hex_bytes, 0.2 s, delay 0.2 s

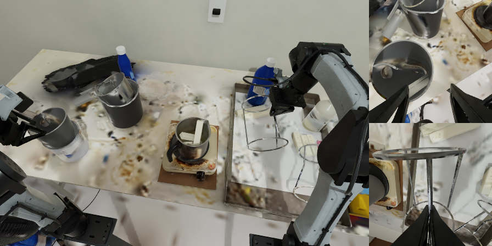R 301 532 441, -17 98 10, 99 17 1, 4. L -445 495 350, 40 79 47, 80 -4 -60, 59. Camera 741, 0 80 60, 100 0 0

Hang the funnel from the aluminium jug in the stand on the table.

8A775F6F07DC8F97C9FFF7E27FC9267F182180C67C
